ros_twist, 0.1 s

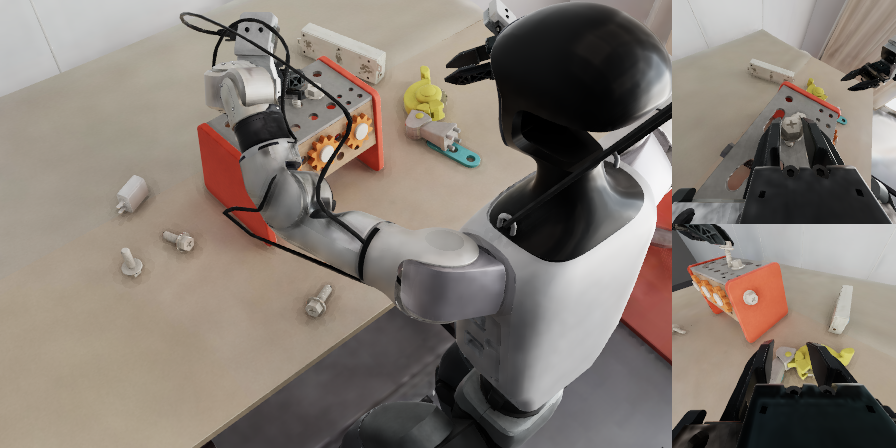R 375 -208 129, 56 72 -40, 76 -64 -8, 38. L 430 59 198, 44 -75 -49, -79 -59 19, 23. Camera -220 415 780, 52 -35 -78, -55 -83 0

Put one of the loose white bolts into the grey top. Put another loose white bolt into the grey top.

right_twist: {linear: {x: 0.000, y: 0.000, z: 0.000}, angular: {x: 0.00, y: 0.00, z: 0.00}}
right_gripper: {position: 0.039}
left_twist: {linear: {x: 0.000, y: 0.003, z: -0.012}, angular: {x: 0.00, y: 0.00, z: 0.00}}
left_gripper: {position: 0.005}
